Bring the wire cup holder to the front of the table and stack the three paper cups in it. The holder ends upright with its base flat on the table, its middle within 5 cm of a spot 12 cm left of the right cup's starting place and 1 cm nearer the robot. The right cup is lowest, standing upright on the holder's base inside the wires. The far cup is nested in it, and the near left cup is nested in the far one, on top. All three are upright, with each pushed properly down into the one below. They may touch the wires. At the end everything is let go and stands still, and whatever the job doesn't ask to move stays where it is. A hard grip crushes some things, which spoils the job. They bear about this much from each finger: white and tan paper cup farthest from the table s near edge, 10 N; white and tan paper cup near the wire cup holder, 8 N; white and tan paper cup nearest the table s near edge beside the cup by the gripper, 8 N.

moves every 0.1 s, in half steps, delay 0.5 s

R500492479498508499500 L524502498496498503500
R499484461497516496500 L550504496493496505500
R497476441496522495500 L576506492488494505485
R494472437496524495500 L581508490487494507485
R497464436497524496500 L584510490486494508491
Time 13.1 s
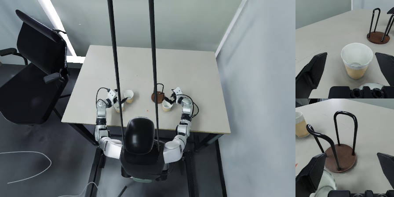C559 R538733398438536570574497567082e555715322 L464728395567525570570508430082e438724319

R500466459501516498500 L555508492489496508500
R502476464501514498500 L558504496492496507490
R504488463498516499500 L564500497492494507490
R503492454498520499500 L584502494489494508494
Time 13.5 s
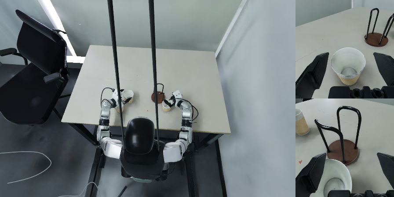C559 R537733390447541574581496559082e558721314 L475728394565529571572506431068e440726319

R501490466498514499500 L560500495492494507500
R503492483500508500500 L560504495491494509490
R505496496 L562504496491494509490
R505498498 L570502494491496509494
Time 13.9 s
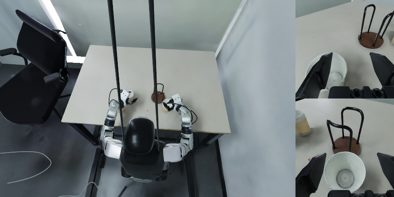C559 R537730382456543579586495551082e559725307 L486730393562536570574503433058e445728321

R505500498 L558502494493494508500
R505500498 L534502496496496507500
R503502499 L529502498497496505493
R503500499 L527500501497498505493
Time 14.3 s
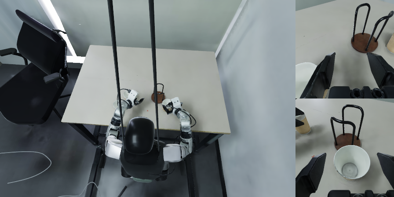C559 R537728378461544581589494546082e558727304 L498731392558542569576501435048e453728324

L532498500
L528498500498500503500
L524498498498498503500
L523496499
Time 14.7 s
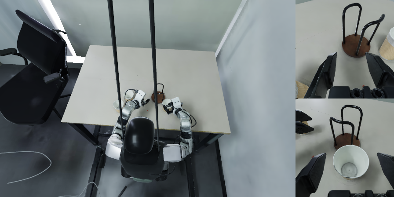C559 R537728378461543581589495546082e558727304 L505732391555547569578501438045e460728326

L523496499500500504500
L523496499
L522494498500500504500
L514494499
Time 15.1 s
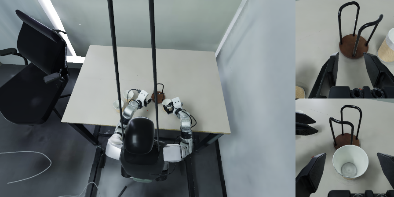C559 R537728378461543581589495545082e558727304 L509732391553549569579500439041e463727327

L510494499
L507494499
L507492499
L507492499
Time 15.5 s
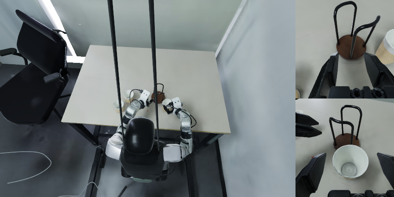C559 R537728378461543581589495545082e558727304 L512733391552551569580500440041e466727327

L507492499
L507494499
L504496500
hold
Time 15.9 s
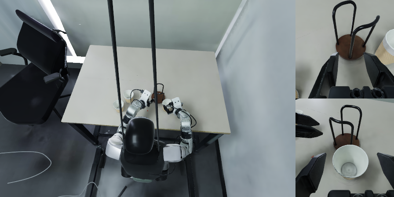C559 R537728378461543581589495545082e558727304 L512733391551551569580500440041e466726328

hold
hold
hold
L509504512
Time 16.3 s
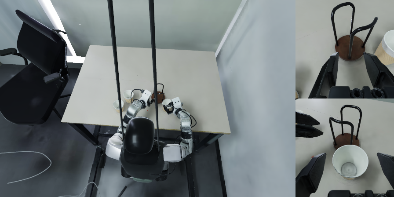C559 R537728378461543581589495545082e558727304 L513732391552551569580501439041e467726328

L521510523
L529514535
L533518539
L530518537
L525518533
L512512520501500498460
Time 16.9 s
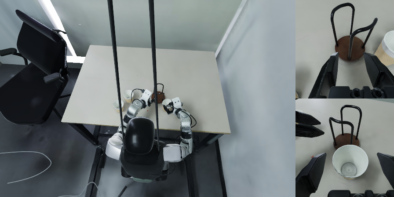C559 R537728378461543581589495545082e558727304 L514732392552551569579501439041e468725329

L506504510499500497460
L503498504501500498473
L499498502501500498493
L500498500501500498493
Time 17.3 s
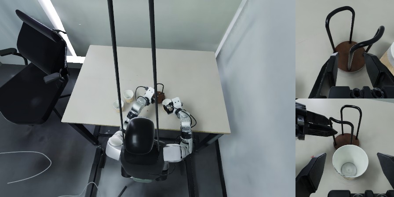C559 R537728378461543581589495545082e558727304 L520735398552552568579502439041e471721331

L500496500501500498493
L490482490501502498493
L480466479501504498493
L462470461501508498493
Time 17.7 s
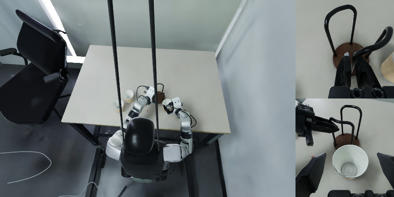C559 R537728378461543581589495545082e558727304 L520736400551551569579502439007e472720332

L454482447501512498493
L449494439501514498493
L473490455501512498493
L479490460502512497493
L478498465499510497493
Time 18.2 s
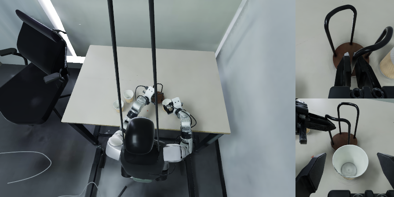C559 R537728378461543581589495545082e558727304 L517733397552551568579502438007e469722331

L471504465499508497493
L477500471499508497493
L481498476502506497493
L482498483
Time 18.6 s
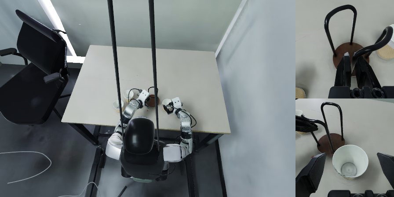C559 R537728378461543581589495545082e558727304 L509732389556551565575502434007e461727327

L490504490
L493510496
L495516497499502497493
L494516499
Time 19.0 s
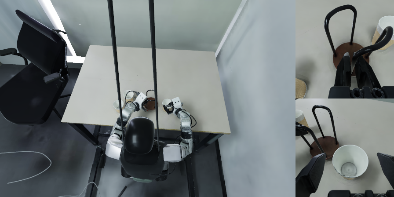C559 R537728378461543581589495545082e558727304 L505733384559551563572502431007e457729325

L496516500
L498512499
L498506499
L498504499
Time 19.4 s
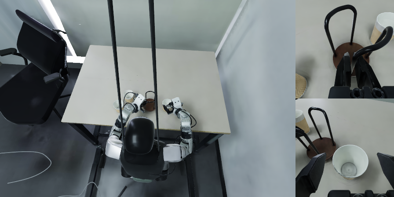C559 R537728378461543581589495545082e558727304 L504734382560551562571502430007e455730323

L497504501
L497504501
L497502501
hold
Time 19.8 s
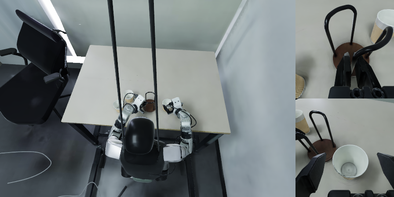C559 R537728378461543581589495545082e558727304 L504736382560551562571501429007e454730322

hold
hold
hold
hold
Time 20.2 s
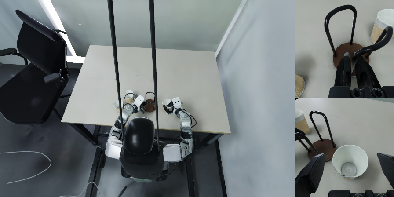C559 R537728378461543581589495545082e558727304 L503736382561550562571501429007e454730322

R496518507 L498502499500498500508
R492534514
R489544519
R488546521
R490530513500500500495 L501502498497500501534
R494516506500500500495 L501500498497500501534
R496504503501500498495 L500502500497500501522
R496502503501500498495
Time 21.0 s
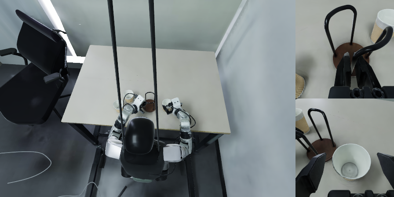C559 R536732379461543581589496546082e557728304 L503736382561550562571501429007e454731322

R497502501500498500495 L501496503
R497502501500498500495
R497500501500500500495
hold
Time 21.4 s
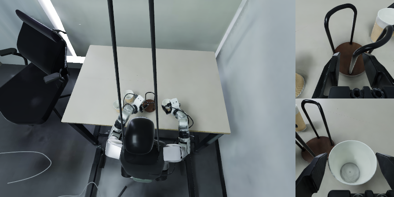C559 R536736381461543581589496545077e556729304 L503737382560551561571501430040e454731322

hold
hold
R498478499500500500495 L485492485
R497454501500500500508 L468486471
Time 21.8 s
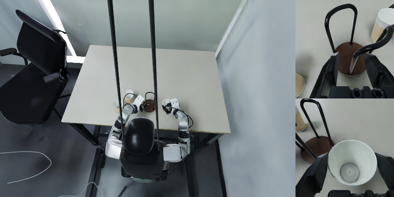C559 R536736381461543581589495545071e556729304 L503736382560551562571501430040e454730322

R497430501500504500500 L451482468500498500506
R496420500499508502500 L443484475496496503506
R495426497499510502500 L444486482495494502500
R495428497497512501500 L441492508492490502514
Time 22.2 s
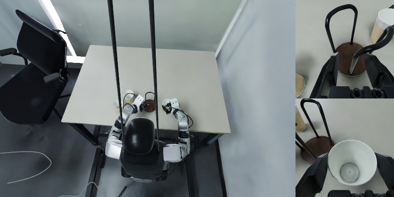C559 R535736381461544581589495545071e556728305 L503736382560551562571501430040e453730322

R490428497497512501500 L438496532492486502514
R488430498496512503500 L436500549491484504508
R472444500495516502500 L436498553491484504523
R451452502494514503500 L434496557493482505522
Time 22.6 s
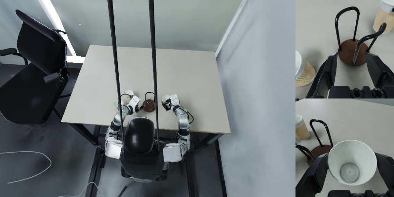C559 R534722382464543583590494543071e555725312 L494731378558551564573503431045e448730321

R433456501494510506500 L434496557493482505513
R428476506495512504500 L439498551494484503500
R429496508495512502500 L447500541494486503500
R437502510496512500500e466496515 L459502532494490503500
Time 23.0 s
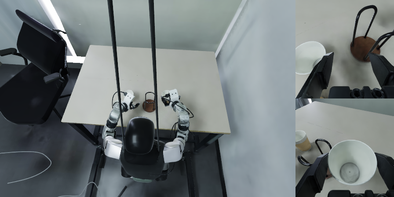C559 R532709383473542587594492533071e553718321 L484730385553554566577501437068e445726323

R451500509498512499500e485490510 L466502524495492504500
R469502506497508501500 L478502515498494503500
R468502505498504503500 L485502506
R474500506499504502500 L492500502
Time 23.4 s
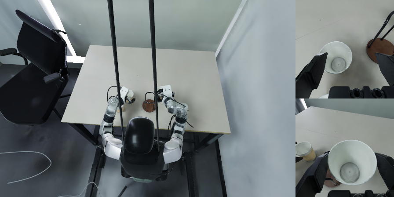C559 R519703384478542588596495526071e548713328 L475729394546557568583500444081e442720327

R474500506500506500500e494492506 L494498503
R480502507498506499500e500490504 L494500503
R481502505498504499500 L492500502
R477502503499502502500 L495498502
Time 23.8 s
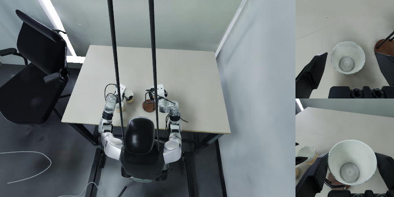C559 R513703386484543589598494520071e543713330 L471729397543559568584500446081e442718328

R481500505499504502500
R483500506
R490500506
R496500503
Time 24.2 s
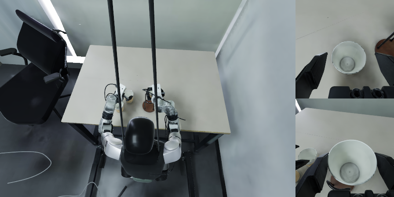C559 R509703387486543589598494518071e542712330 L471729397543559568585500447081e442718328

hold
hold
hold
hold
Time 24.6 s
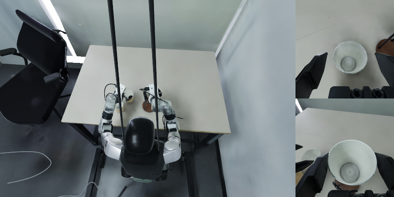C559 R506703387487543589598495517071e540712331 L470729397542559569585501447081e442718328

hold
hold
hold
R500516500500508500500
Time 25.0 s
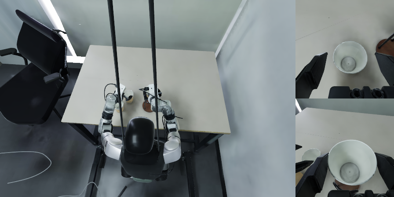C559 R506703387487543589598494517071e540712331 L470729397542559569585501447081e442718328

R500532500502516501500
R500554500503524499500
R503562499505530498500
R503562499505530498500
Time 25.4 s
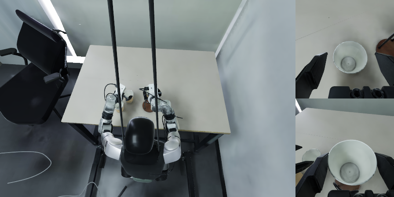C559 R506703387487543589598494517071e539713331 L470729397542559569585501447081e442718328

R503556499505528498500
R502550501504518497500
R499552502503512499500
R499550502
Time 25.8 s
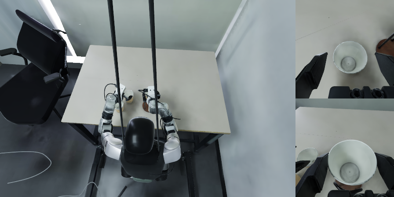C559 R506712387498544590600495505071e537718328 L470729397542559569585501447081e442718328

R500546500
R496530500
R498524499
R500522500
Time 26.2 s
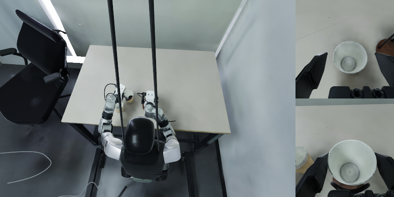C559 R506722387510543590599495491071e535724323 L470729397542559569585501447081e442718328

R500524500
R500522500
R499514497
R501514498
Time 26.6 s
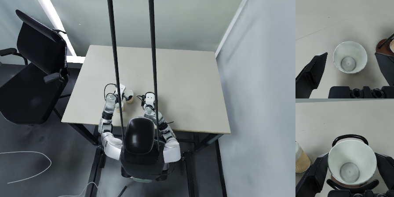C559 R506728388511542590599495490071e536726320 L470729397542559569585501447081e442718328

R501514498
R501518498
R499516497
R498510499
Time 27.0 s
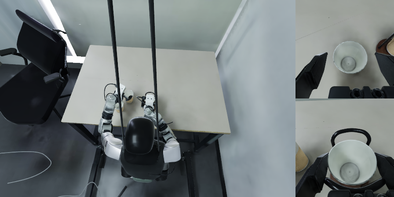C559 R506732388511543590599495490071e536727319 L470729397542559569585501447081e442718328

R498506499
R499506497
R500506496
R500506496
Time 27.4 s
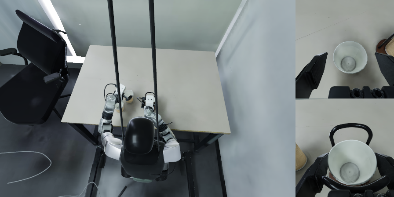C559 R506734388511542590599495490071e536728318 L470729397542559569585501447081e442718328

R499506497
R499506497
R499504497
R499504497
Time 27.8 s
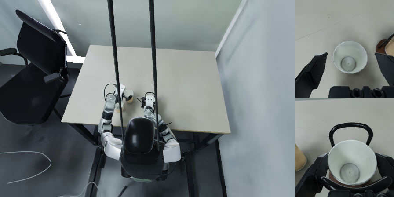C559 R506734388511542590599496490071e536728318 L470729397542559569585501447081e442718328

R499504497
R501504498
R501504498
hold
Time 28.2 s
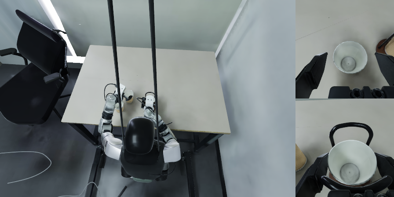C559 R506734388511541590599495490071e536728318 L470729397542559569585501447081e442718328

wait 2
L503518506
L509534512
L511546518
L509554517
R500502500498500499514 L504540509497500501495
R500500500498500499511 L501524503497500501495
R500488504503502502507 L499514497497500501495
R499482506507502504500 L499512497497500501495
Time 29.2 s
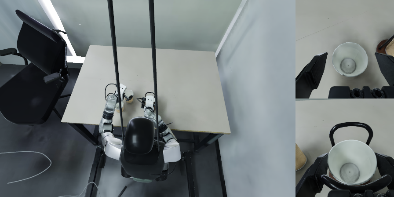C559 R506734388511541590599495490071e536728317 L472732399543558569584501446081e443719328

R499484506505500503500 L499510497498500499495
R498488503 L499510497498500499495
R499494502 L501508498500500500495
L501506498
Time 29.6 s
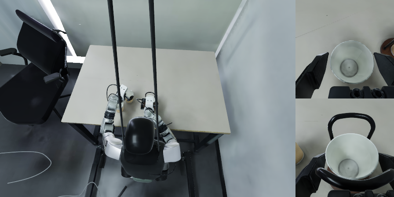C559 R506737387512544589599492491082e536729317 L472735400543559569584501446076e444720328

L499506497
R500476500504496500500 L499506497497498501508
R500454500506492501500 L499506497
R500424500509484500500 L502482497
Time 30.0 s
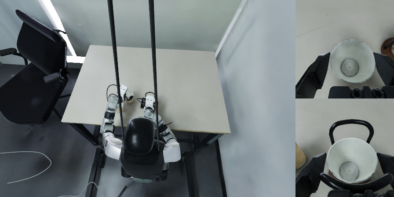C559 R506735387511542590599494490082e536728317 L472736400543559569584501446071e444720328

R504412497512478500500 L505456496499498497500
R515438497507474499500 L516430493505496496500
R525472496502472501500 L525406496516496493500
R529492498499472502500 L533400494518494492500
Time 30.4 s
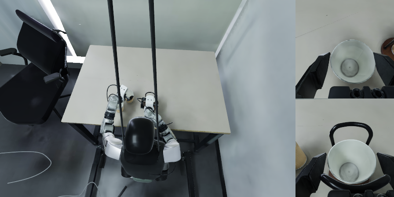C559 R506731388509540591600494492082e538727318 L472736400543558569584502446071e444720328

R518498496499482502500 L525428496513496493500
R517498498499482502500 L526430494513496493500
R523500499499478502500 L529424493513494493500
R537502500499474502500 L540408490517494491500
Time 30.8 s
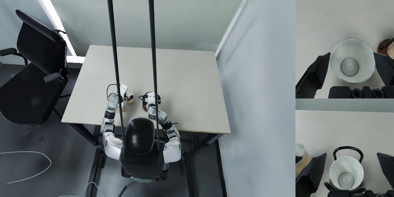C559 R509720387497535594600493506082e543724321 L474729399541559570586500449071e445719330

R523500499498482503500 L526432494513494493500
R522496501500482504500 L532444488511492497500
R527496501500478504500 L545446482510488499500
R542498503499476502500 L574436470512494495500
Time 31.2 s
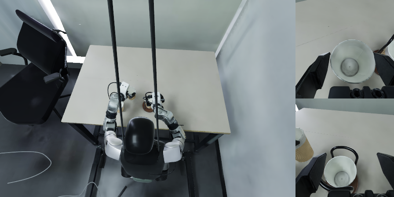C559 R513719387485535592598493519082e551722319 L479718397541553574588500452071e449717332

R530498503499486502500 L561454472508500493500
R532496504501486503500 L561470472506496494500
R535496503501482503500 L561480472504490497500
R547496506502478501500 L585480463502492497500
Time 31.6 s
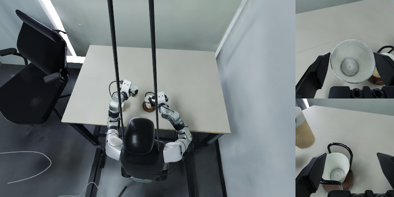C559 R517719386471536589594494533082e558719316 L483709396534548581592502460071e454715335

R534496505502486501500 L553480475503492499500
R538496505502484501500 L548486476504492500500
R540494502502480501500 L546490480504490500500e523498497
R550496505503480499500 L560490474503492499500e523498497
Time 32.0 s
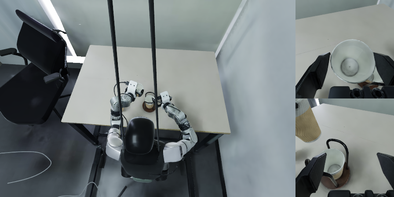C559 R521720385460537584589495545082e564716313 L494705391533546583593500463071e460714336

R532498504502488501500 L537494484
R535498503500486500500 L525498489
R537494503502484501500 L512494495
R544494504501484498500 L509492496e479492509
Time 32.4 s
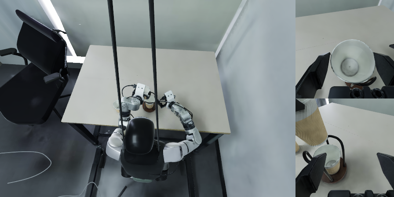C559 R526719385449536578582495557082e567712311 L504704387528545585595500469071e470715336

R537496504502486501500 L509492496e476490510
R528496504502492501500 L511492497
R526498503502494501500 L512494495
R526496503501494498500 L503494499
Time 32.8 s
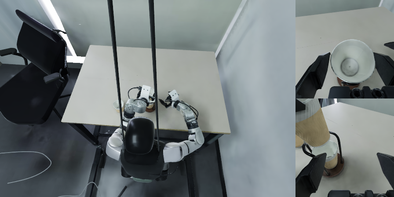C559 R530719385440536571575495566082e569709311 L507704385524545586596501473071e471715335

R528494504501492498500 L497496501
R530494503501492498500 Le481494505
R529496502502494501500 Le481494505
R523496504
